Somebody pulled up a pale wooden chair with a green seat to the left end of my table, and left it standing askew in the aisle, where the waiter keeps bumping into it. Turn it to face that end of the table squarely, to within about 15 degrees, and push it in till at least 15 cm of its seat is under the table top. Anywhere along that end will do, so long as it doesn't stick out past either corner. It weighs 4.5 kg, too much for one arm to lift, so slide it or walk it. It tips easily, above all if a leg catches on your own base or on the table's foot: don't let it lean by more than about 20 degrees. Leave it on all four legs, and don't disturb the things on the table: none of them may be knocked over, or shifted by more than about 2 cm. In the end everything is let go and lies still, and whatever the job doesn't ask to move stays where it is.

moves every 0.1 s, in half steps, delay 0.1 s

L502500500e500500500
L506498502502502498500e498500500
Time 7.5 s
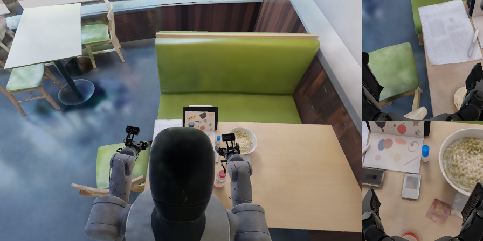C555 R565768392493558581600500509121e568762268 L441759398516555582598501481121e426757275

L512494503504504494500e494500500
L516492505503504492500e490498501
L518492505503504490500e488498503
L526488506505506488500e486498503
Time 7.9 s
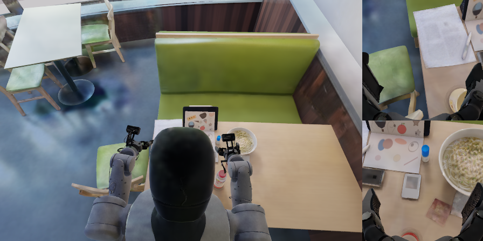C555 R565768392493558581600500509121e568762268 L444757399521552583598496478121e425757275

L531484508507508485500e484498503
L535482508507508483500e480496503
L534478506507508479500e478496504
L536474505506510477500e476494504
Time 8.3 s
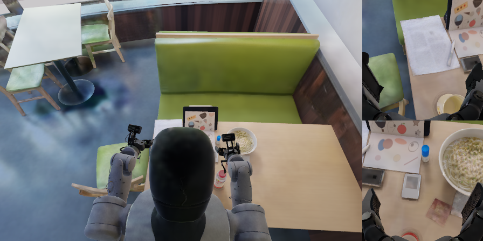C555 R565768392493558581600500509121e568762268 L451753400531545584595485472121e421757275

L534474506506508475500e474494506
L534472504506508474500e472494504
L534472502504508474500e472492504
L530472502502506472500e470490506
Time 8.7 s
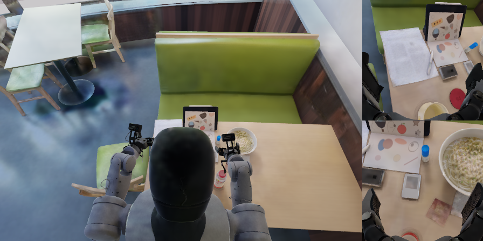C555 R565768392493558581600500509121e568762268 L459747401544533583588468466121e416755276

L526470502502506468500e468490506
L520472503500504468500e466488504
L512474505498500466500e466486506
L508474505496500466500e466486506
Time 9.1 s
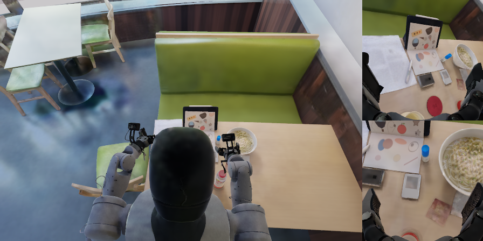C555 R565768392493558581600500509121e568762268 L464740401553520582577448463121e410753277

L500482506494498466500e464484507
L493486509489496465500e462482507
L487494511486494467500e464482507
L479500516486490467500e464480507
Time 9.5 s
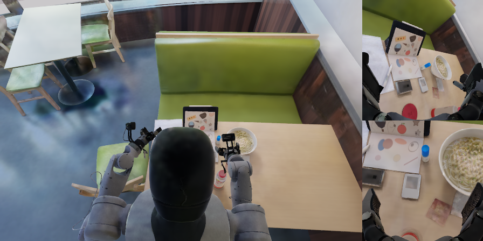C555 R565768392493558581600500509121e568762268 L464735403556510582560427468121e403750278

L475506516482488467500e462478507
L469518516478488471500e462476507
L463524519476486474500e465476509
L455536519474482474500e464474507
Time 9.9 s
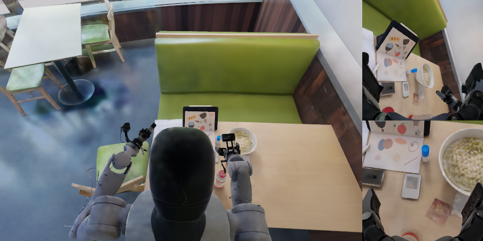C555 R565768392493558581600500509121e568762268 L459737406550509586542411485121e396745280

L451544517472480476500e464472507
L449556514468480478500e464470507
L445562510467478482500e467470508
L442568506465478486500e469470508
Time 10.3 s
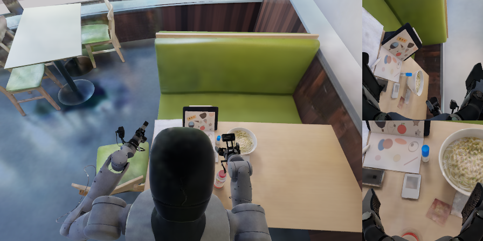C555 R565768392493558581600500509121e568762268 L448747409540520590525404511121e389740281

L440572500463478487500e469468508
L437578492461476489500e470468508
L435580485461476493500e470466506
L436580476462478497500e472466506
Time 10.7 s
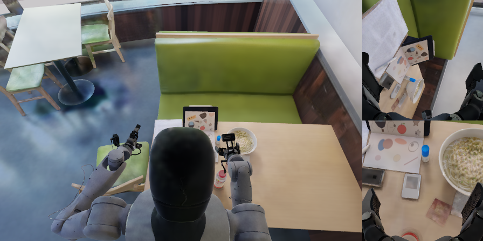C555 R565768392493558581600500509121e568762268 L436762408527542587510409540121e382734282

L434580469460478499500e472466506
L435578460460478499500e474464506
L434574452460478501500e476464506
L434570447460480503500e478464506
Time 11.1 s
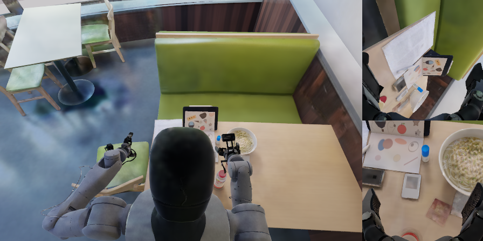C555 R565768392493558581600500509121e568762268 L423779400515566574499425566121e377727283

L438562442460482503500e478464506
L437556436460482505500e480466505
L439548434462482507500e482466505
L443542434464484507500e484466505
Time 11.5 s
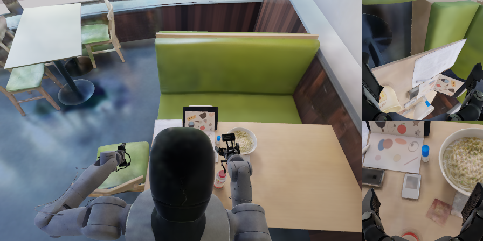C555 R565768392493558581600500509121e568762268 L411792387505585553490448585121e373720284

L447534434466486506500e484468503
L449526431468488506500e486468503
L453520433468488504500e488468503
L455518433470490504500e488470503
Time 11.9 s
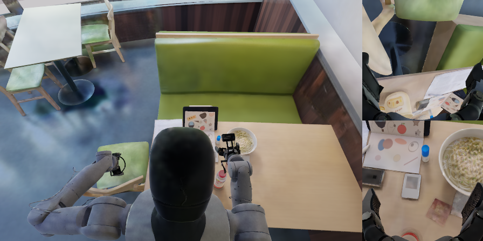C555 R565768392493558581600500509121e568762268 L401799372498595530482470594121e370713285

L458512439472492506500e490472503
L462508441474492506500e492476503
L466502448476492504500e492476503
L469500452478492504500e494478502
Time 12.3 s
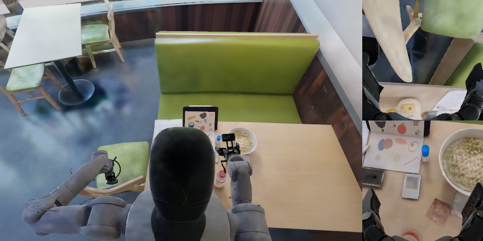C555 R565768392493558581600500509121e568762268 L394801359495599510477489597121e368708286

L471498458482494505500e494480502
L477496464484496503500e496482500
L480496467486496503500e496484500
L482496473488496503500e496486500
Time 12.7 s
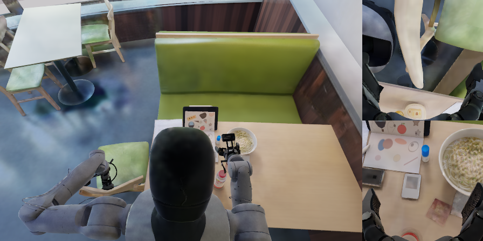C555 R565768392493558581600500509121e568762268 L389801351493600497473501596121e367704286

L486496479490498501500e498490500
L489496487e498492500
L492498495e498494500
L496500496e500498500
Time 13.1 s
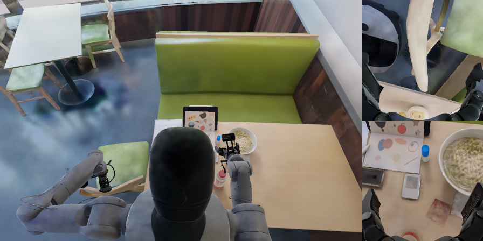C555 R565768392493558581600500509121e568762268 L387800347492599491471506596121e367702286

hold
hold
hold
hold
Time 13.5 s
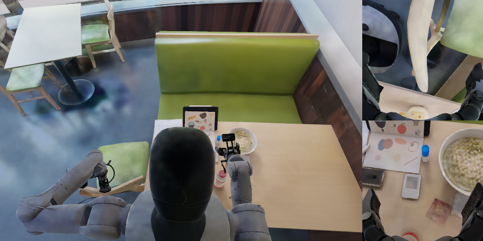C555 R565768392493558581600500509121e568762268 L387800347492599491471506596121e367703286

L505514492497500508460
L511530485493500517460
L519548483491502521460
L513556485492502523479e524560524
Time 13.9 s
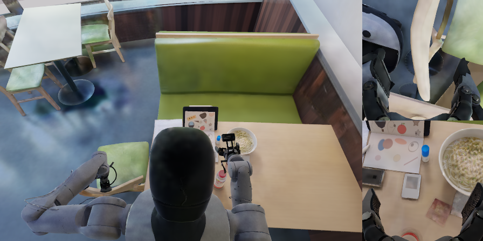C555 R565768392493558581600500509121e568762268 L387804344483598488471507595083e369708286

L505562486495500512491e518534521
L495556490
L493536492
L495530492500500500483
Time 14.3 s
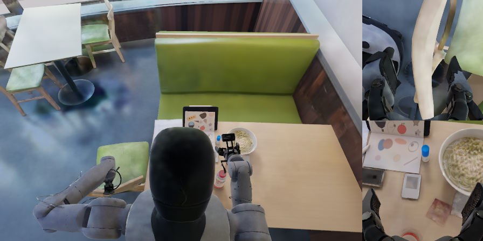C555 R565768392493558581600500509121e568762268 L387815342475596485471507595068e372716289

L494532494500500500483e503502508
L493534490498498500490e503502512
L490524497
L494514498
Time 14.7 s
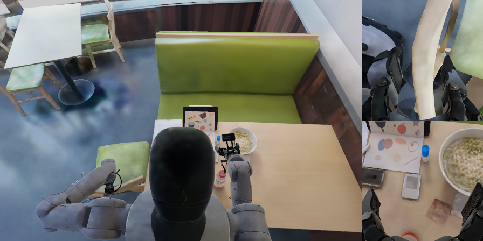C555 R565768392493558581600500509121e568762268 L386821340475596485471507595052e373717290

L498514500500500500486
L498514500500500500486
L498516498500500500492
L498516498
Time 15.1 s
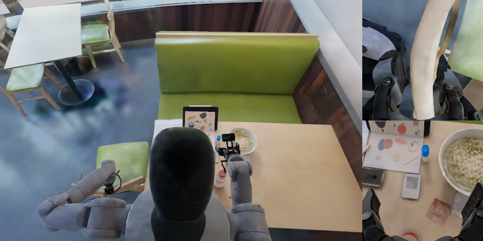C555 R565768392493558581600500509121e568762268 L385824340474596485471507595039e373719290

L498516496e501498508
L500512494e499494510
L496502500
L496498502
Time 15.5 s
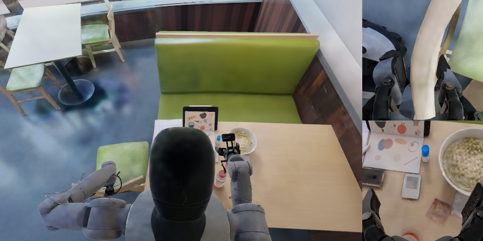C555 R565768392493558581600500509121e568762268 L385826340475596485471507595039e373719291

hold
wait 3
L498500494
L497500488
L499502482
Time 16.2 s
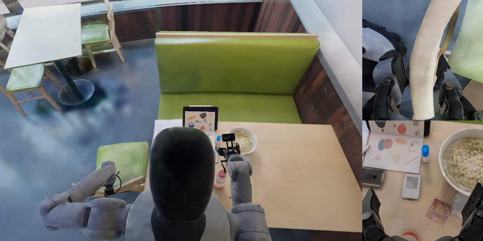C555 R565768392493558581600500509121e568762268 L384826339475596485471507595039e373718291

L499502480
L499500480
L498500478
L496502472
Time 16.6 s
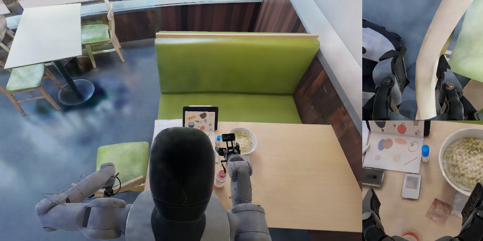C555 R565768392493558581600500509121e568762268 L384826338475596487470506595040e372716290

L494504466496504500500
L489506463494506502500
L487506461494506502500
L487506459494506502500
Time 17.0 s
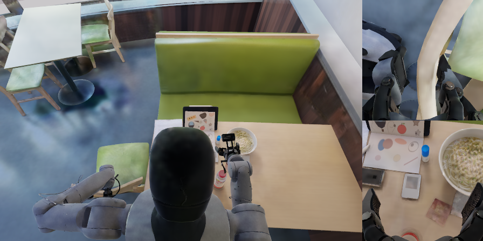C555 R565768392493558581600500509121e568762268 L384825336475596488473505596041e371714289

L485506457492506503500
L487508457492506505500
L487508459494506504500
L485506457494504502500
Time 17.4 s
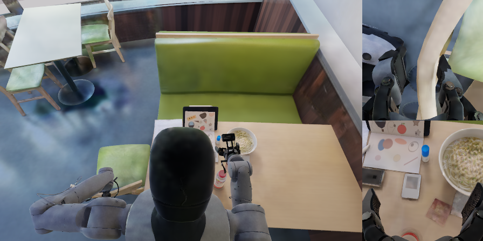C555 R565768392493558581600500509121e568762268 L382825332473596489476504597041e370712288

L483506455492504503500
L481508457492506505500
L483508459492506503500
L483506459492504503500
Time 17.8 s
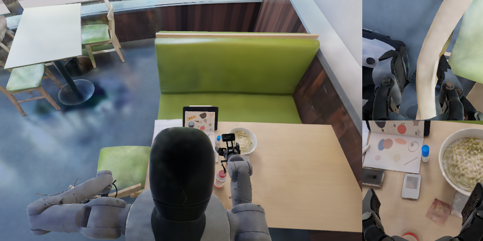C555 R565768392493558581600500509121e568762268 L380825329471595490480504598041e369709287

L481506457492504505500
L479506457494504504500
L481506459494506502500
L481506459492506505500
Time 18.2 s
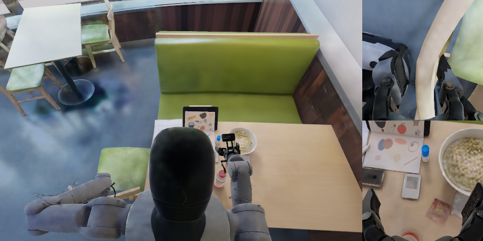C555 R565768392493558581600500509121e568762268 L377825326470595491482504598041e368707286

L481506457492504505500
L479506457494504504500
L477504458492504505500
L479504459492504503500
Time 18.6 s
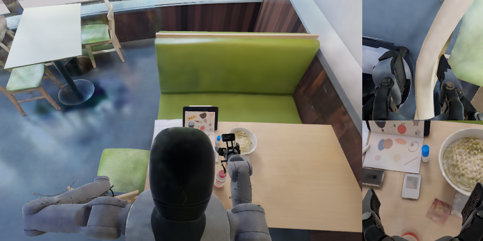C555 R565768392493558581600500509121e568762268 L375825323468594491485504599041e367704285

L479504461494504502500
L477504462494504504500
L475504460492506505500
L477504458492506505500
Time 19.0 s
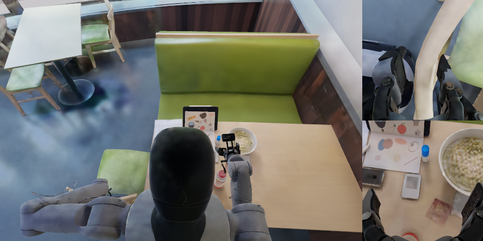C555 R565768392493558581600500509121e568762268 L372825320467594492489504599041e367702285

L477504460492504505500
L477504460494504504500
L477504460494504504500
L477504458492504505500
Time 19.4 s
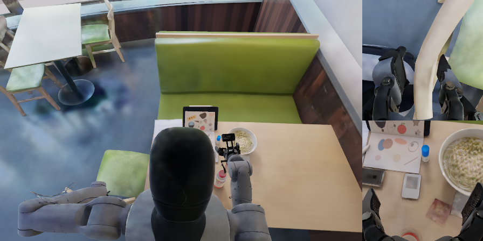C555 R565768392493558581600500509121e568762268 L369826317466594493492504600041e366700284

L477504458492504505500
L477504460494504504500
L475502460494504504500
L475502460492504505500
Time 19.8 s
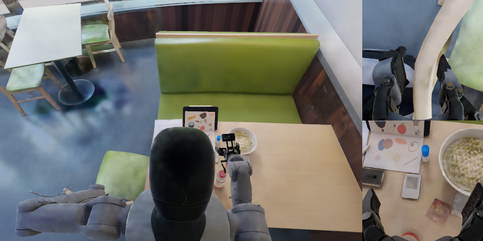C555 R565768392493558581600500509121e568762268 L367826314464593495495504600041e366698284

L475502460492504505500
L475502462492504505500
L475502462494504504500
L500500500500500500500
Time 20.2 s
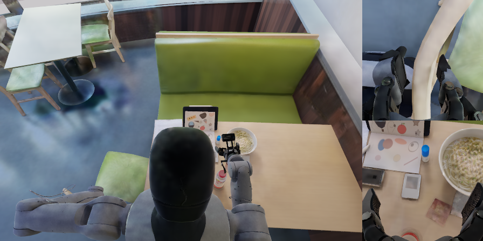C555 R565768392493558581600500509121e568762268 L365825313463593495497504600040e366697284

L500500500500500500500
hold
L498502494
hold
